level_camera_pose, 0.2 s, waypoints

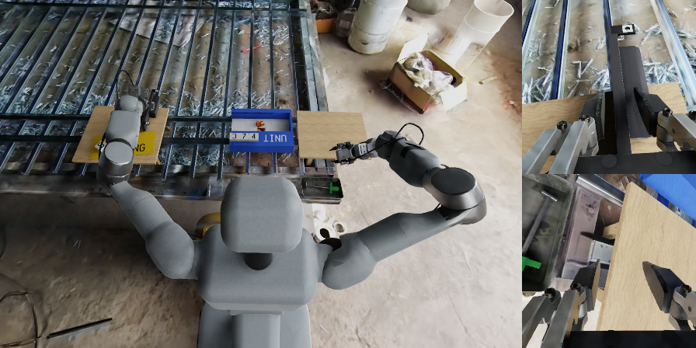R 345 1050 730, -43 80 42, -19 -54 82, 47. L -525 1049 1019, -10 70 71, 99 16 -2, 31. Camera 1206, 2 86 51, 100 -3 0
R586762432457580542481446582047 L369762505490570571599516498031

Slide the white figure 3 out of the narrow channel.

R586762434457582538490454588052 L368762505490570571599517498032
